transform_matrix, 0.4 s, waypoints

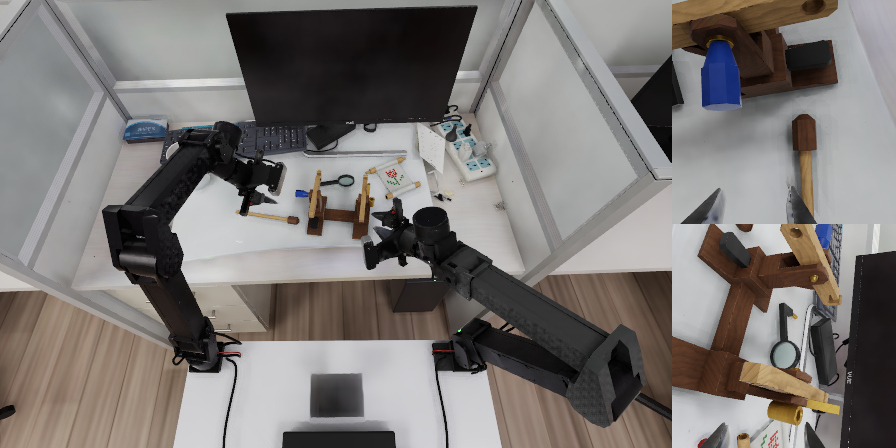R 267 -97 130, 66 59 -46, 47 15 87, 37. L 363 152 101, 6 -58 -81, -97 18 -19, 33. Camera -140 -10 833, 50 1 -87, 0 -100 -1
right matrix: -0.582 0.470 0.664 0.267 0.794 0.152 0.589 -0.097 0.176 0.870 -0.461 0.130; gripper: 0.037
left matrix: -0.256 -0.965 0.055 0.363 -0.795 0.178 -0.579 0.152 0.549 -0.192 -0.813 0.101; gripper: 0.033

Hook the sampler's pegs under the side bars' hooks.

right matrix: -0.540 0.788 0.296 0.312 0.762 0.308 0.570 -0.149 0.359 0.533 -0.766 0.109; gripper: 0.038
left matrix: -0.192 -0.981 -0.034 0.361 -0.958 0.195 -0.209 0.208 0.212 -0.008 -0.977 0.062; gripper: 0.034
